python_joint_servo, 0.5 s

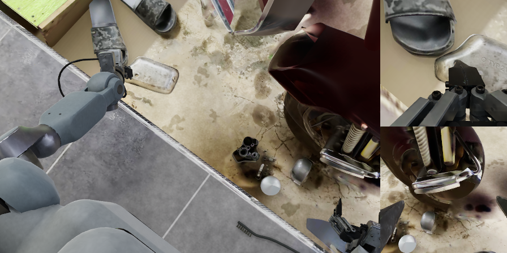R joints -95 54 38 107 27 -20 -14, 414 -320 388, 77 24 -59, 30 -96 0, 101. L joints 62 -63 -15 -51 -66 12 -22, 400 478 90, 42 28 -86, 64 -76 7, 0. Camera 150 13 1499, 15 11 -98, 59 -80 0
right.servo_j([-1.662, 0.944, 0.657, 1.874, 0.467, -0.346, -0.246])
right.gripper.move(0.101)
left.servo_j([1.074, -1.096, -0.254, -0.890, -1.154, 0.205, -0.389])
left.gripper.move(0.000)

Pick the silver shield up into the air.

left.servo_j([1.016, -1.111, -0.225, -0.779, -1.126, 0.181, -0.335])
